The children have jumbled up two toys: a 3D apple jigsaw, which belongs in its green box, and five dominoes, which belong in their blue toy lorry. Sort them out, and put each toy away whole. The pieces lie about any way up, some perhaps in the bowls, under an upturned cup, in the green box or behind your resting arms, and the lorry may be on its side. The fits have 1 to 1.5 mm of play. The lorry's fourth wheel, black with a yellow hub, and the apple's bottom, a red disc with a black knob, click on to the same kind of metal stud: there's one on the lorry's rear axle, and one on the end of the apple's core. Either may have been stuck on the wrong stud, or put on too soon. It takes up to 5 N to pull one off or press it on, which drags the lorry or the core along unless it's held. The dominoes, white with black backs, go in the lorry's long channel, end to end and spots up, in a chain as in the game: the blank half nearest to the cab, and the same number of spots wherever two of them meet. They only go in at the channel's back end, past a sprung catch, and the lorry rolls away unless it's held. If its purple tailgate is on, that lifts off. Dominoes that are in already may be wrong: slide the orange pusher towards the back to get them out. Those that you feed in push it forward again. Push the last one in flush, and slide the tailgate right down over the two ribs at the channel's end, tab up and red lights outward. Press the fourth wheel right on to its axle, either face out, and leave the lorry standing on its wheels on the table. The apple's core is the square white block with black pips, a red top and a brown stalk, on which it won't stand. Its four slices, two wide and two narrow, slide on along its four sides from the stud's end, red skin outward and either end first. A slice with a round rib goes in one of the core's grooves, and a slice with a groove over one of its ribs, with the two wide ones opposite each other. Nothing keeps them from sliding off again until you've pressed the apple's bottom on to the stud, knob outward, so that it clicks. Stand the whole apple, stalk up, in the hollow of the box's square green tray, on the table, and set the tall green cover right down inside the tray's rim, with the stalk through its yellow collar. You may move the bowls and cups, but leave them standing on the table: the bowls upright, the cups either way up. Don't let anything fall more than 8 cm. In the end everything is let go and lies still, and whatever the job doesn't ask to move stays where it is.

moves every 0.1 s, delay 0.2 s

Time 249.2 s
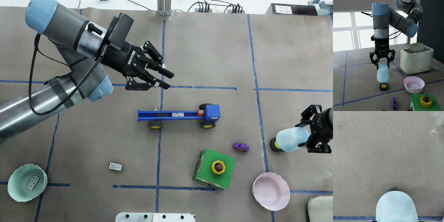C570 R605670291500600500496500400058 L500624315586542473470500405029

hold
R505505508
R518515527
R536526551
R553533572
R562533580
R557527571
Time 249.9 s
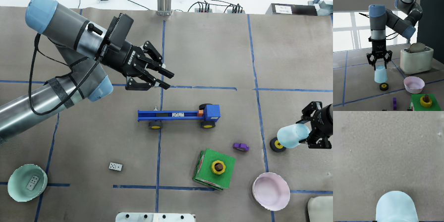C570 R609672297500600500496500400058 L500624315586542473470500405029

R542518551
R527510532
R515505517
R507503509
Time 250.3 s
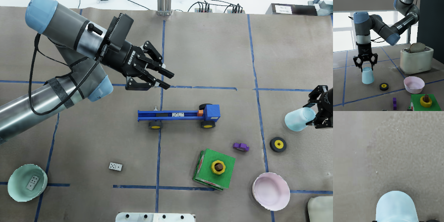C570 R622679313500600500496500400058 L500624315586542473470500405029

R503501504
R501501502
hold
hold
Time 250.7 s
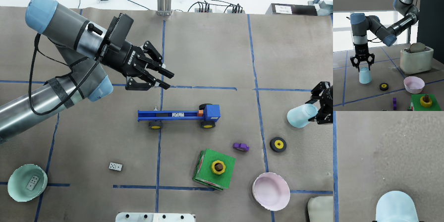C570 R625680316500600500496500400058 L500624315586542473470500405029

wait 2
R500501500
R500502500
R500503500
R500504500
R500504499
R500504499
R500504499
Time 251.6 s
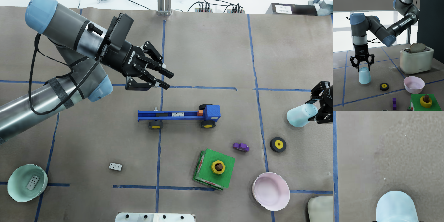C570 R625681316500600500496500400058 L500624315586542473470500405029

R500505499
R500505500
R500505500
R500505500
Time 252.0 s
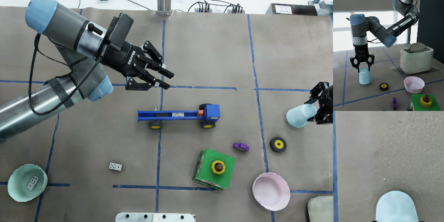C570 R625682316499600500496500400058 L500624315586542473470500405029

R500505500
R500505499
R500505499
R500504499
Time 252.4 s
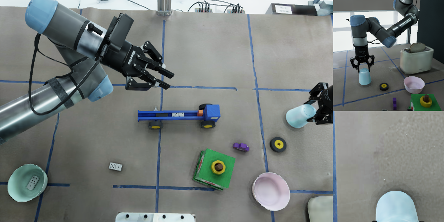C570 R625683316500600500496500400058 L500624315586542473470500405029

R500504500
R500504500
R500504500
R499504500
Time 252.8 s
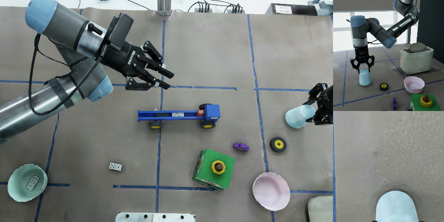C570 R625684316500600500496500400058 L500624315586542473470500405029

R499504499
R499504499
R500504499
R500505500
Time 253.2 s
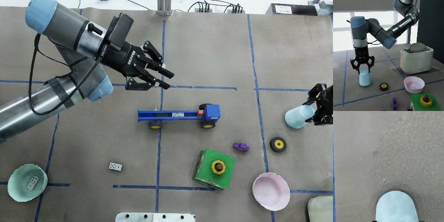C570 R625684316500600500496500400058 L500624315586542473470500405029

R500505500
R500505500
R500505500
R500504500
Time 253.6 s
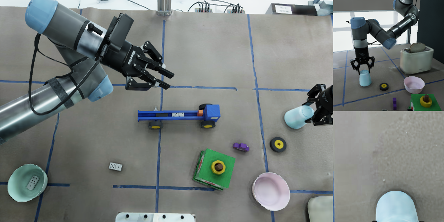C570 R625685316500600500496500400058 L500624315586542473470500405029

R500503499
hold
hold
hold
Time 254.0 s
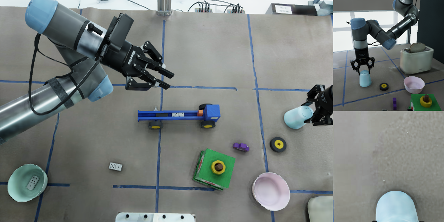C570 R625686316500600500496500400058 L500624315586542473470500405029

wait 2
R500500500500500500514
R500499500500500500512
R500499500500500500512
R500499500500500500512
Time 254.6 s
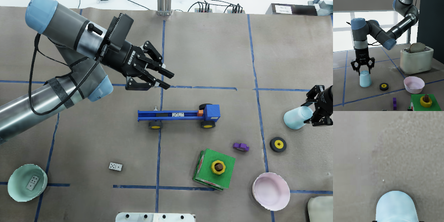C570 R625687316500600500496500400058 L500624315586542473470500405029

R500499500500500500510
hold
hold
hold
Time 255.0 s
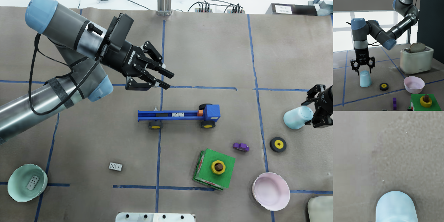C570 R625687316500600500496500400070 L500624315586542473470500405029

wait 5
R500481500
R500461500
R500462500
R500469500
R500481500
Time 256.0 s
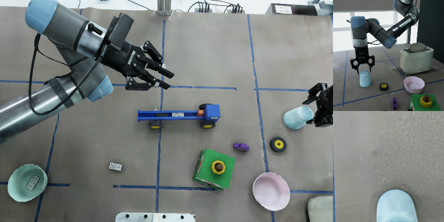C570 R625683316500600500496500400070 L500624315586542473470500405029

R500490500
R500496500
hold
R500503500
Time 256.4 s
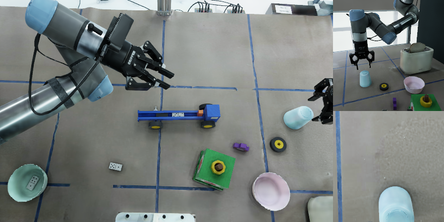C570 R625676316500600500496500400070 L500624315586542473470500405029

R500504500
R500504500
R500504500
R500504500
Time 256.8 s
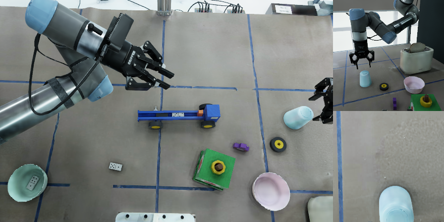C570 R625675316499600500496500400070 L500624315586542473470500405029

R500502500
hold
hold
hold
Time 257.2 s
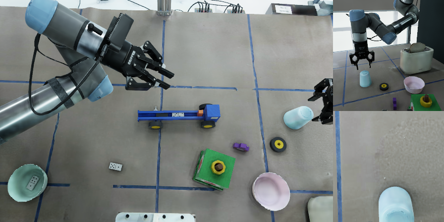C570 R625677316500600500496500400070 L500624315586542473470500405029

hold
L501500501
L505502503500499501500
L512505506499497503500
L520508510499495504500
L529513513498493506500
L536518516498491509500
L541524519498489511500
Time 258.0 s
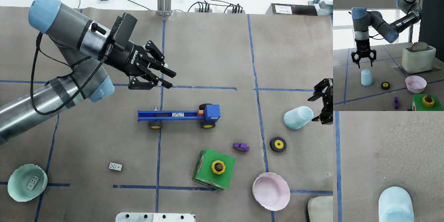C570 R625677316500600500496500400070 L503625316586544474472499404029

L544530521499488514500
L546536522499487516500
L546542521500487518500
L544548520500487521500
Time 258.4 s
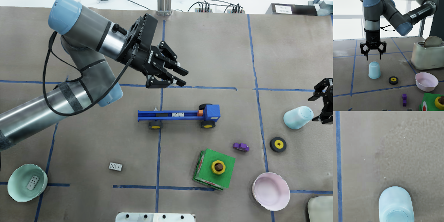C570 R625676316500600500496500400070 L512631321584551481481495402029

L539553517501487524500
L533558514501488526500
L526561510501489528500
L519562505502491530500
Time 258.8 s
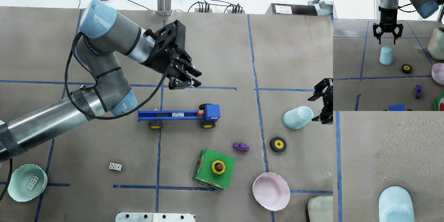C570 R625676316500600500496500400070 L523642326576565491493493400029

L511562500502493531500
L503560494502495532500
L496557489502497533500
L489553485501498533500
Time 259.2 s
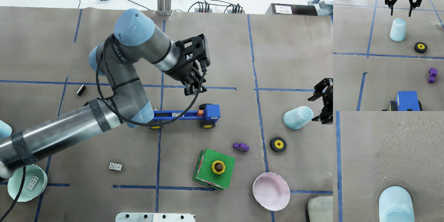C570 R625676316500600500496500400070 L528657328558581498503495400029

L483547482501500532500
L479540479500501531500
L476534478500503529500
L475528478500504527500
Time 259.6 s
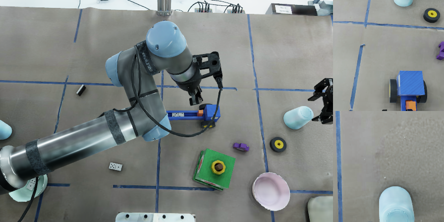C570 R625676316500600500496500400070 L526670325534594500506498400029

L476522479499504524500
L479516481499504520500
L482511484499503516500
L487507488499502511500
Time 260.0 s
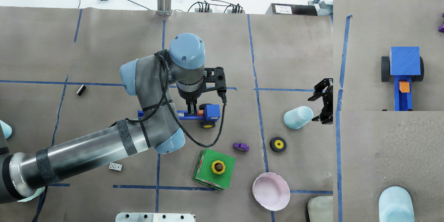C570 R625676316500600500496500400070 L520678320512599500504500400029

L492504492500502507500
L496502495500501504500
L499500497
L501499498
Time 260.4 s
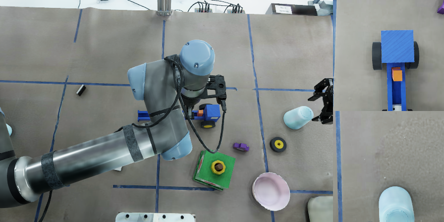C570 R625676316500600500496500400070 L516680317501600500502500400029

L501499499
L502499499
hold
hold
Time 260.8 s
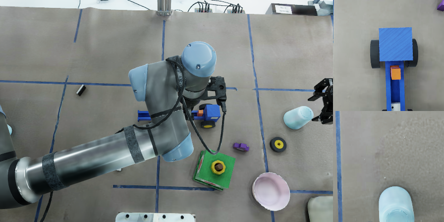C570 R625676316500600500496500400070 L515680317500600500502500400029

hold
hold
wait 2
L499506500500500500522
L499512500500499500522
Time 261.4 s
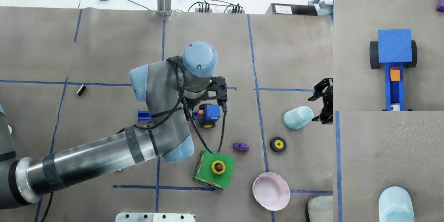C570 R625676316500600500496500400070 L516680316500600500502500400029

L499517500501499500521
L498520500501499500521
L498521500501499500509
L497521500
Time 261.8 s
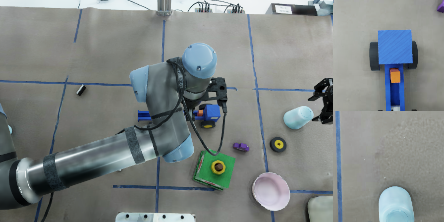C570 R625676316500600500496500400070 L516682316500600500502500400046

L497520500
L497519500
L497517500500499501500
L497514500
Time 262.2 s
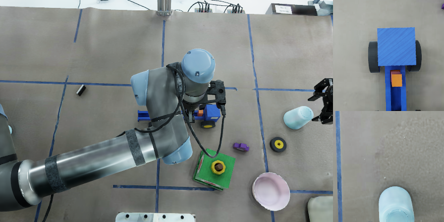C570 R625676316500600500496500400070 L517686316501600501502501400051

L497513500
L497512500
L498511500
L498510500
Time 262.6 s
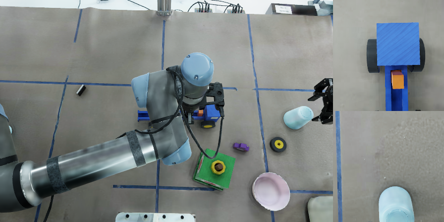C570 R625676316500600500496500400070 L516689316500600501503501400051

L499509500
L499508500
L499507500
L499506500
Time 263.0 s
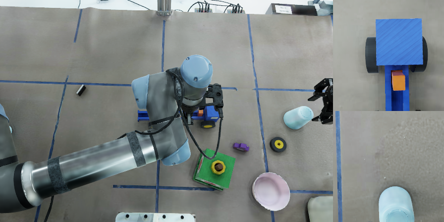C570 R625676316500600500496500400070 L516691316500600501503501400051

L499506500
L499506500
L499506500
L499505500
